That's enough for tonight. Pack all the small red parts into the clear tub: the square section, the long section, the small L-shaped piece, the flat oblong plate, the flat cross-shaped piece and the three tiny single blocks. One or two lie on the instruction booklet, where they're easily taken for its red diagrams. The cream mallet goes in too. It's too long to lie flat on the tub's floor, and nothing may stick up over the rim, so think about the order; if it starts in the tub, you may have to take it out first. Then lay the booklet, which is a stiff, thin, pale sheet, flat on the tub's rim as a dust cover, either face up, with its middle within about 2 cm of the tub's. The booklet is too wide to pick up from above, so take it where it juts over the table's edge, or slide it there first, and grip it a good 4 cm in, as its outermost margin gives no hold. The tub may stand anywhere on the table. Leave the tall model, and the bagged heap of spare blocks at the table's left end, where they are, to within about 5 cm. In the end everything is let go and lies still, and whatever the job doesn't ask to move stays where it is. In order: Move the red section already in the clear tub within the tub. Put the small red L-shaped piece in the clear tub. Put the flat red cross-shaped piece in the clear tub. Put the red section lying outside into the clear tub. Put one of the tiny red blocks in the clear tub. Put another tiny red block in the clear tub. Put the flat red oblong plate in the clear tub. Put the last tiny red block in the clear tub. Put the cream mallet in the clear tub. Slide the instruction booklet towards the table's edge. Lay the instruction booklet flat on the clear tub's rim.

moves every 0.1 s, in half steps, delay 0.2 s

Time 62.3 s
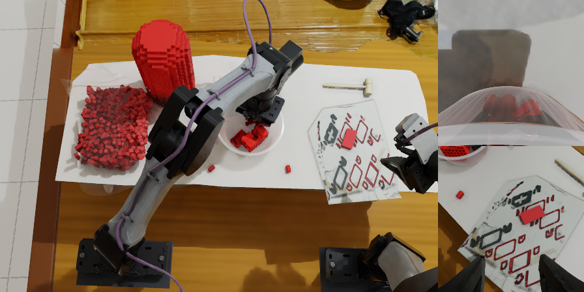C571 R586693313456577546574502567042 L520731348496600494589501454038

L498496502
L498496502
L498496500500500500514
L498496500500500500511
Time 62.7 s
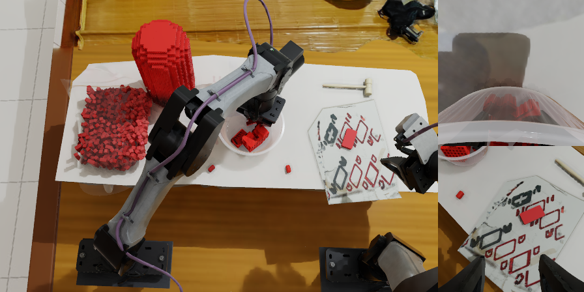C571 R586693313456577546574502567042 L521731348496600495589501454038

L498496500500500500510
L494496497
L490496495
L490496495
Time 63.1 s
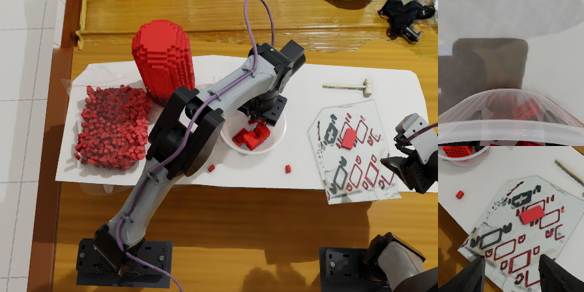C571 R586693313456577546574502567042 L522731349498600497588500453049

L490490495
L490484495
L489470493
L490458495
L487424493
L485394493
L464384483
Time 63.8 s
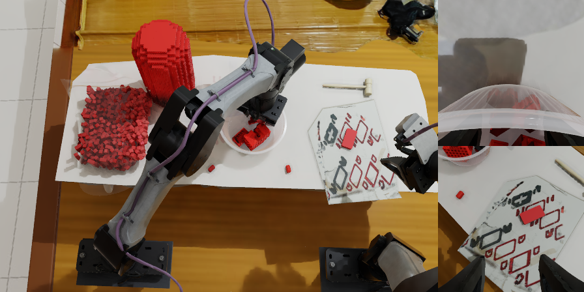C571 R586693313456577546574502567042 L522730349498600496588500453049

L445382473498502504500
L420408461496512504500
L405440452495522506500
L404470458495526506500
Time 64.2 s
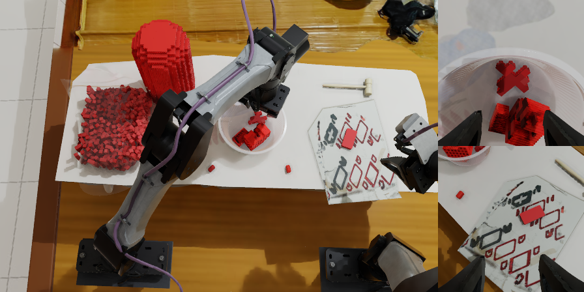C571 R586693313456577546574502567042 L522717349500600498588499453049

L409490470496528504500
L414500475500528500500
L413504473502530498500
L439498487504522498500
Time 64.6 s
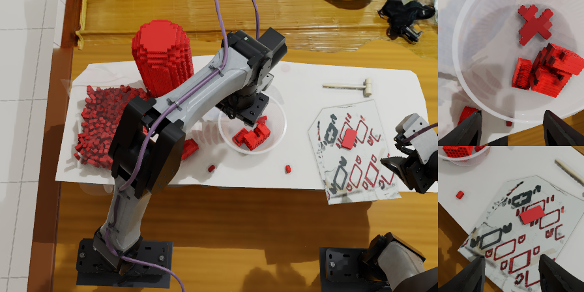C571 R586693313456577546574502567042 L509709340498600496584500446049

L441496491506524497500
L437502487506526497500
L415510473502528500500
L432502484502522500500
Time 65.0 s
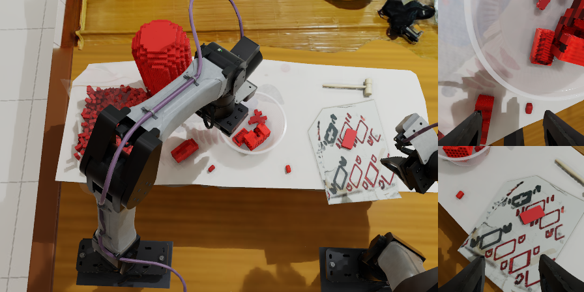C571 R586693313456577546574502567042 L497711335499600497577499436049

L439504487504524500500
L436512483504528500500
L432516480502526500500
L440518485500520502500
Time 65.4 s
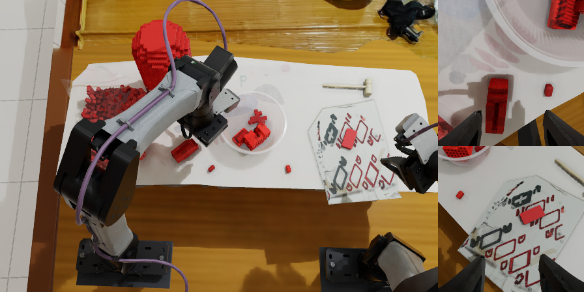C571 R586693313456577546574502567042 L488712332500600498572499430049

L455522492502514500500
L471534494500512502500
L480536498500508502500
L490532505502506500500
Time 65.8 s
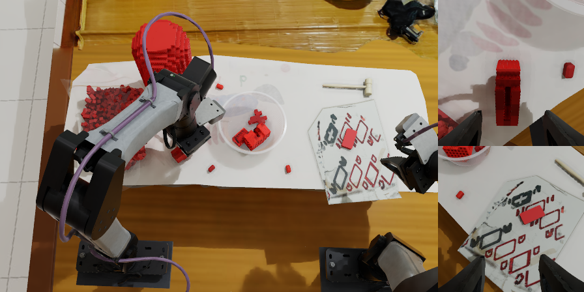C571 R586693313456577546574502567042 L478717328500600498566499424049

L491524507
L490524503
L490524503
L490526499494502505500
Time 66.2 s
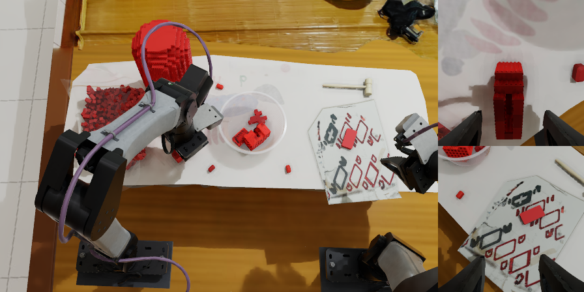C571 R586693313456577546574502567042 L478721328501600500564499423049

L490528497494502505500
L488530495492502505500
L487530491492502505500
L489522493492502505500
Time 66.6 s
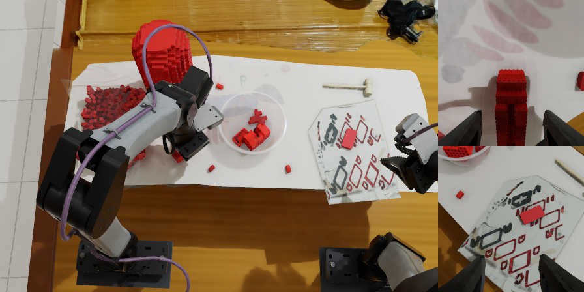C571 R586693313456577546574502567042 L478723329502600502564500423049

L487518493493502507500
L487514493493502507500
L487512493493502507500
L487512493492502505500
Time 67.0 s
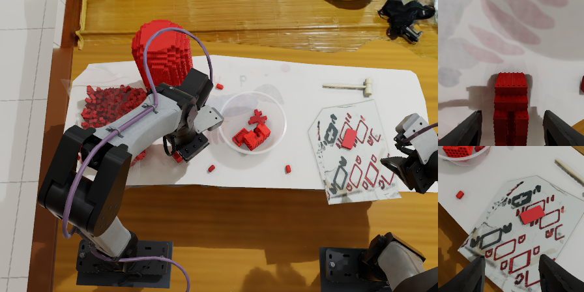C571 R586693313456577546574502567042 L478725329502600502564500423049

L487512493492502505500
L487512493492502505500
L487512491493502507500
L487512491493502507500
L487510491492502505500
L489506491494502505500
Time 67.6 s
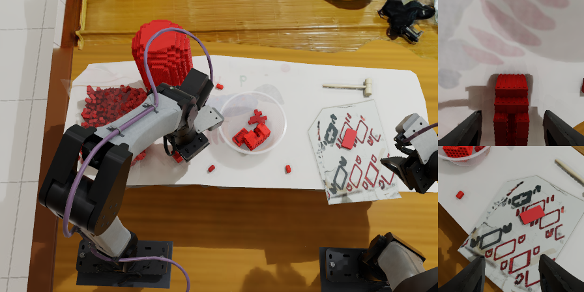C571 R586693313456577546574502567042 L478725329502600501564500423049

L489506491494502505500
L489506491494502505500
L489506491494502505500
L489506493494502505500
L489506493494500505500
L489506493494500505500
L491504493494500503500
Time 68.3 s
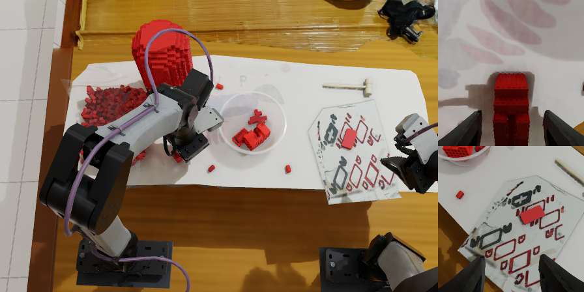C571 R586693313456577546574502567042 L478726329501600501563500423049

L492504495
L492504495
L494504495
L494502495
L494502495
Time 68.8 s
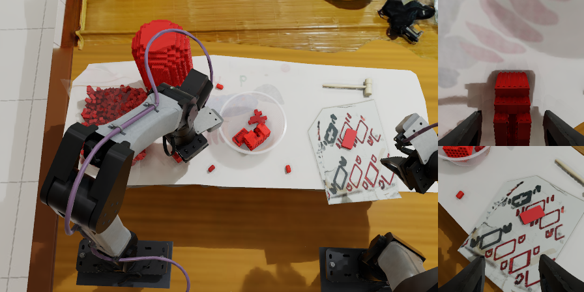C571 R586693313456577546574502567042 L477726328501600500563500422049

L494502495
L494502495
L494502495496500502460
L496502496496500502460
L498502498498500502472
L498502498498500502478
L498502498498500502478
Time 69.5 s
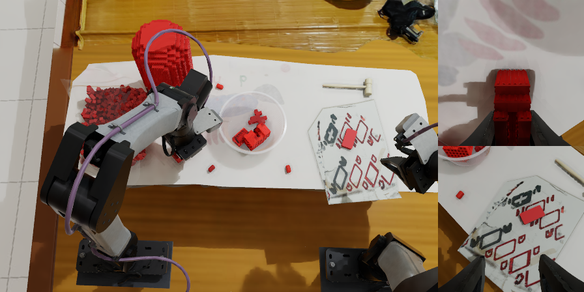C571 R586693313456577546574502567042 L477726328500600499563500422024

L498500498498500500478
L500468498
L500434498
L513400507
L526376520
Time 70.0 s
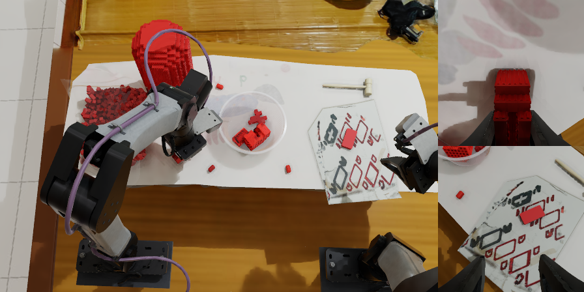C571 R586693313456577546574502567042 L476725327499600498563499422024

L549378530504492498490
L563394531502486500490
L573432528498482502490
L573468526492478505490
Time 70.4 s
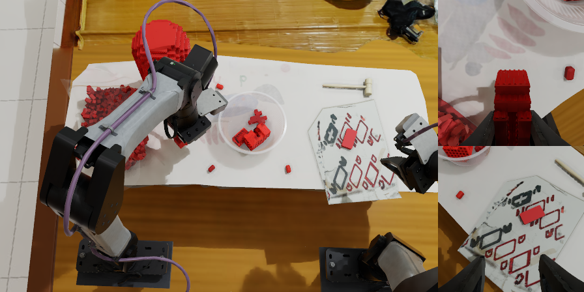C571 R586693313456577546574502567042 L481709334500600501564500423024

L566486524492476505490
L571490530494474503490
L575490536498472500490
L577492535500472498490
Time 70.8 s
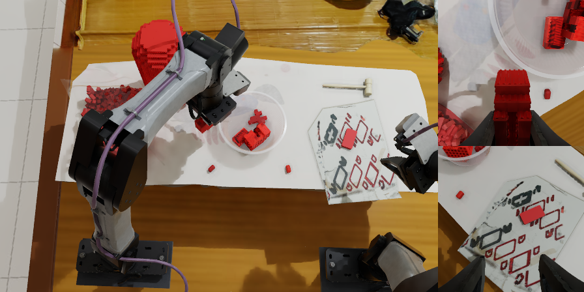C571 R586693313456577546574502567042 L494704340499600499569500427024

L573510532500476500490
L569522528500480500490
L552542518500486500490
L537556511500488498490
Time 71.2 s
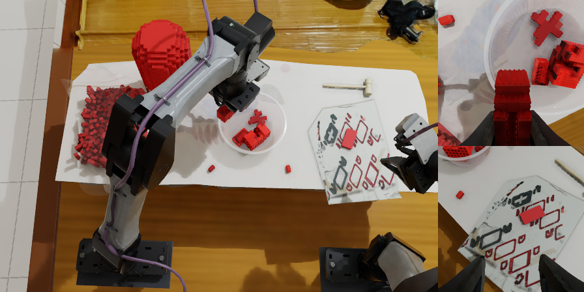C571 R586693313456577546574502567042 L505705347499600499576500434024

L523538506502492498490
L517540507504494496490
L517542507504496496490
L514546503504496496490
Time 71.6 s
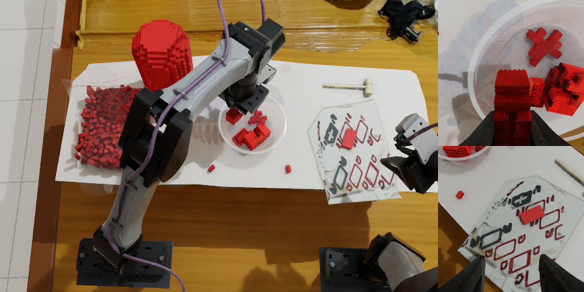C571 R586693313456577546574502567042 L509713348498600497578500437024

L517534507504496496490
L517530507504496496490
L517526507504496496490
L514526503
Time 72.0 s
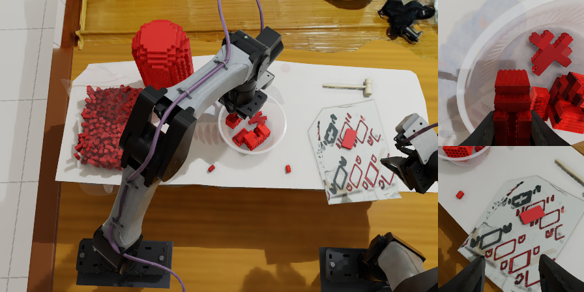C571 R586693313456577546574502567042 L509719348497600497578500438024

L512520503
L512518503
L510518503
L508522503
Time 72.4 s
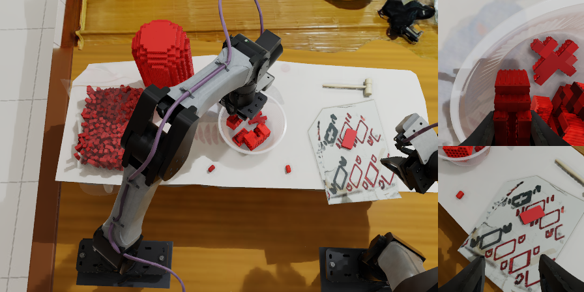C571 R586693313456577546574502567042 L510722348498600497578500438024

L506522503
L506518503
L508512503
L508508503
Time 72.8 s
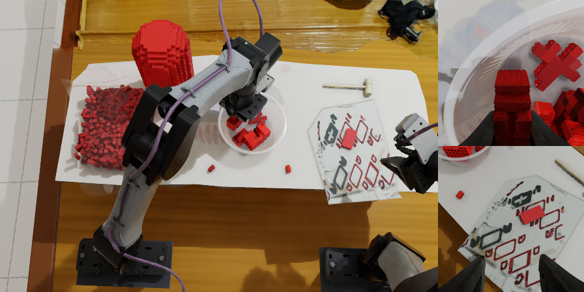C571 R586693313456577546574502567042 L510724348498600498578500438024

L508506501
L508506501
L508506501
L508506503
L508506503
L506506503
L506504503
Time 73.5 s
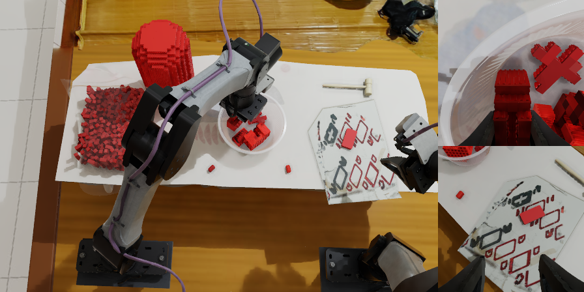C571 R586693313456577546574502567042 L510725349498600498578500438024

L506502503
L506502501
L506502503
L506502503
L506502503
L506502501
L506502503
L504502504
L504502502
L504502502
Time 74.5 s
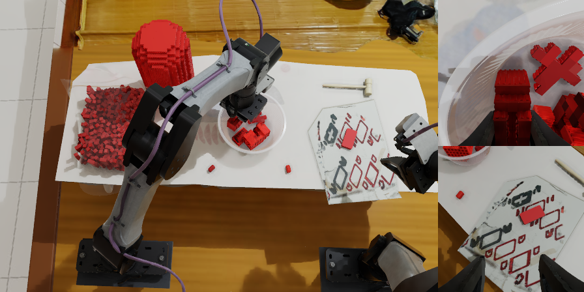C571 R586693313456577546574502567042 L510725349498600498579500438024

L504502502
L504502502
L504502502
L504502502
hold
L502502500502500500519
L502502500502500500519
L502502500500500500516
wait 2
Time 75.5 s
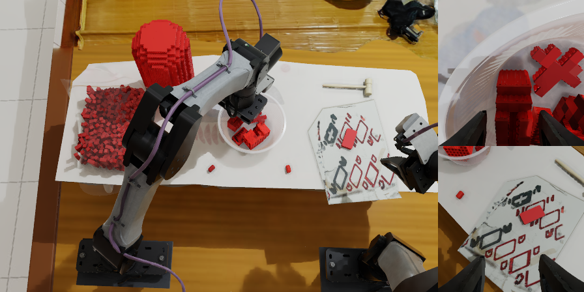C571 R586693313456577546574502567042 L510725349499600498579500439041

hold
L504492500
L502486500
L502474500
L504462500
L501438506
L497418508
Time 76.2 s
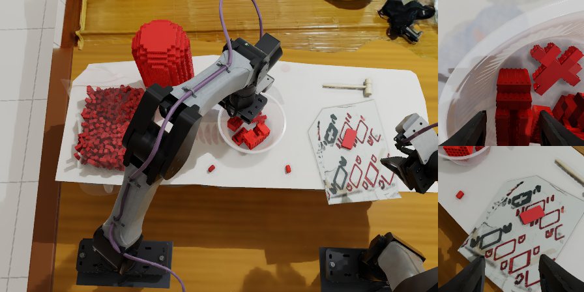C571 R586693313456577546574502567042 L510725349498600498579500439041

L486418521502492502500
L475428530501486506500
L455454554509470507494
L437478580515454509494
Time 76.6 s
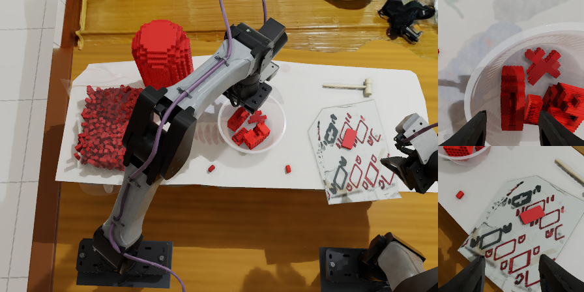C571 R586693313456577546574502567042 L512714352501600501579500439041

L429510586517446511492
L438524592519442510495
L454544576513458511500
L469556563505472512500
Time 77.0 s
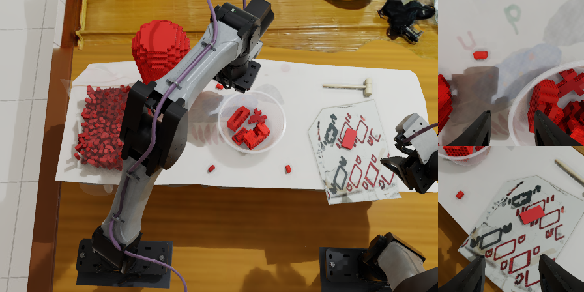C571 R586693313456577546574502567042 L504711363497600506590505457033

L482562544495486510500
L488564527489492511500
L487538509489496511500
L486512499493498509500
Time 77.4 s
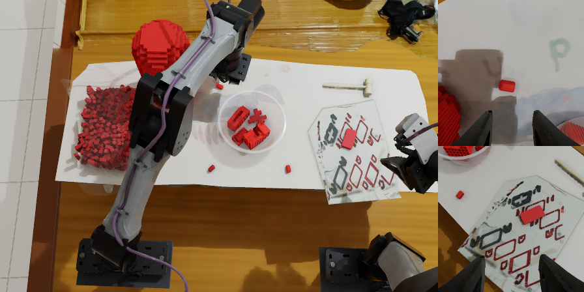C571 R586693313456577546574502567042 L500720372492599506595510470032

L486490497
L488482501
L490482503
L490482505
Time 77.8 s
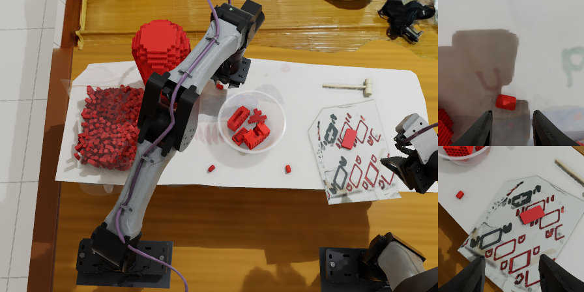C571 R586693313456577546574502567042 L500728372488599500595512470032

L490482505
L490484505
L492484505
L490484505
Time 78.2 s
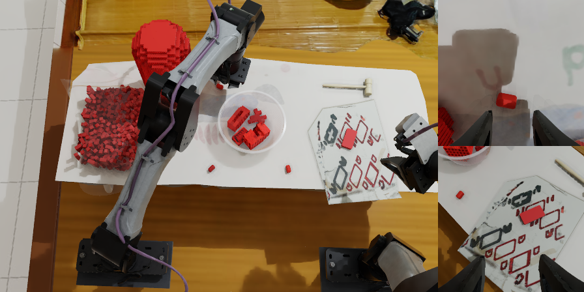C571 R586693313456577546574502567042 L500727372488599500595512470032

L490484505
L490484505
L490484505
L490484505
L490484505
L490484505
L490484505
L490484505
L492484505
L490484505
L492484505
L492484505
L494484505
L494484505
L494484505
L493494507504496500500
L491502509504492500500
L489510509504492500500
L489506509504492500500
L491506507504494500500
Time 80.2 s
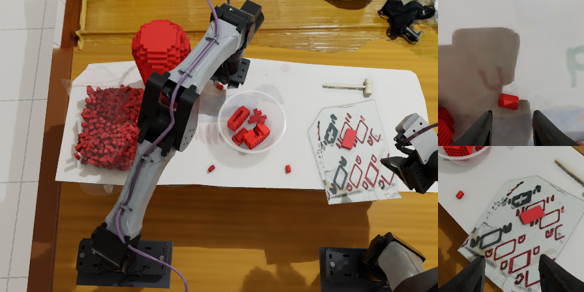C571 R586693313456577546574502567042 L499728372487599500595512471032

L495506508
L497508506
L497508508
L497504508
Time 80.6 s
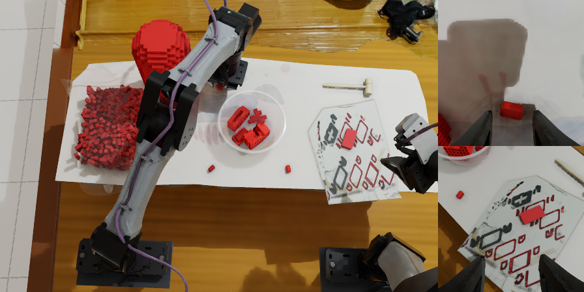C571 R586693313456577546574502567042 L498731372487599499596513473032

L497500506
L497500506
L497500506
L497500506
L496500504
L496500504
L496500504
L496500504
L496500504502498500468
L496500504502498500468
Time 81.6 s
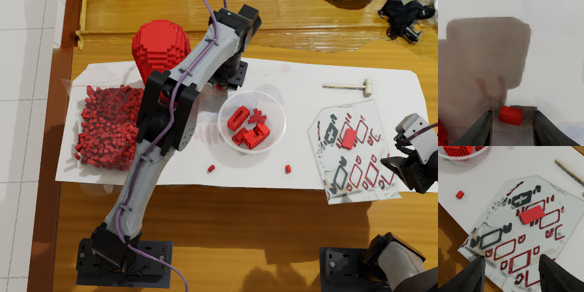C571 R586693313456577546574502567042 L498732372487599500596513473032

L494498505502498502486
L494498503502498502485
L494498503502498502485
L494472503
L496444502
L498418498510500497490
L501406494517500492490
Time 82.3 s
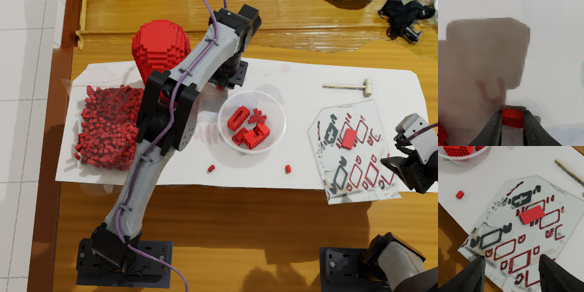C571 R586693313456577546574502567042 L498731373487599500596512474016

L504412478517498492490
L517400483523496490490
L524414494525488488490
L525436492519480488490
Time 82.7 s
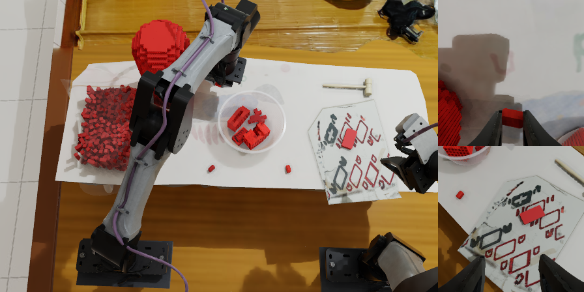C571 R586693313456577546574502567042 L497722370488599503596512475016

L521458490513474491490
L515468489509470491490
L515466485509468491490
L519462482509468491490
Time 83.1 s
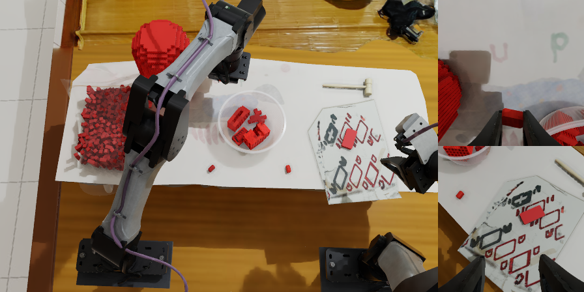C571 R586693313456577546574502567042 L500716368491599508598510484016

L523458482509468489490
L523458482507468489490
L522462478505468490490
L522466472503468490490
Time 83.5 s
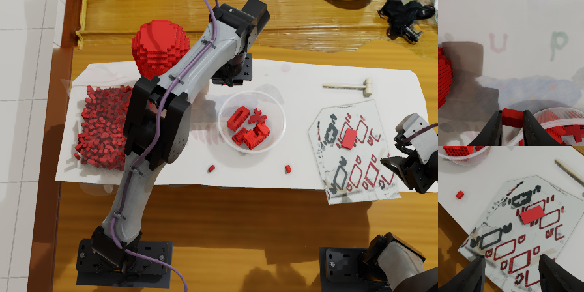C571 R586693313456577546574502567042 L502715366492599508600509499016

L521466468501468492490
L521468464499468492490
L523470464499468492490
L521472464497466492490
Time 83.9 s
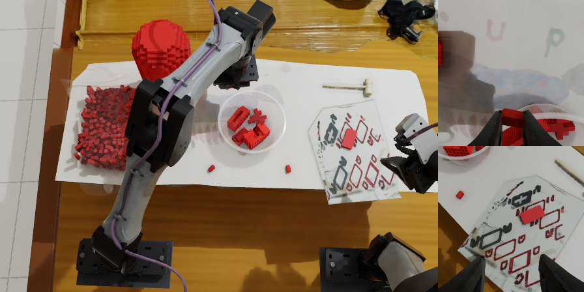C571 R586693313456577546574502567042 L505715363492599507599507515016

L521472464497466494490
L519474462497466494490
L519474462488466503490
L519476462477466512490
